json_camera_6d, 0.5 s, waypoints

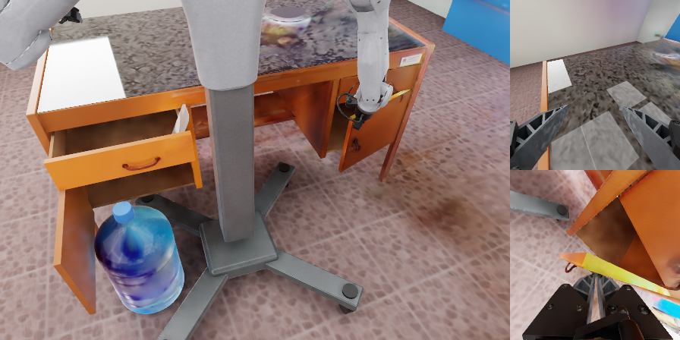R 406 -192 1354, 13 21 97, 45 -88 14, 0. L -566 -445 1062, 7 -13 99, 100 6 -6, 83. Camera 596, 0 -72 -69
{"right": {"position": [0.406, -0.192, 1.354], "rotation": [-0.883, -0.420, 0.208, 0.451, -0.882, 0.136], "gripper": 0.000}, "left": {"position": [-0.566, -0.445, 1.062], "rotation": [0.055, -0.990, -0.129, 0.996, 0.064, -0.064], "gripper": 0.083}}

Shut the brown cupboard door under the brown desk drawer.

{"right": {"position": [0.372, -0.223, 1.389], "rotation": [-0.871, -0.487, 0.064, 0.490, -0.872, 0.023], "gripper": 0.000}, "left": {"position": [-0.566, -0.445, 1.062], "rotation": [0.055, -0.990, -0.129, 0.996, 0.064, -0.064], "gripper": 0.083}}
